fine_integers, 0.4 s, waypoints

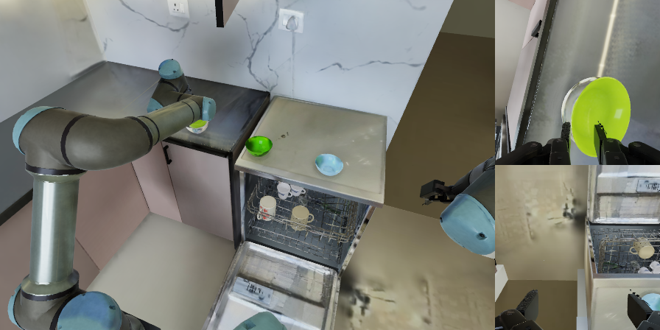R 471 -386 -326, 45 0 -89, 0 100 0, 88. L 805 500 -510, 42 10 -90, 87 22 43, 27. Camera -83 -106 199, 68 26 -69, 36 -93 0
47111,-38571,-32642,2,26737,-53,8756,80466,50013,-50992,17343,22229,5062,2653

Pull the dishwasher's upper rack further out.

61238,-32944,-46585,62,27277,208,8760,80464,50024,-50996,17344,22226,5051,2637
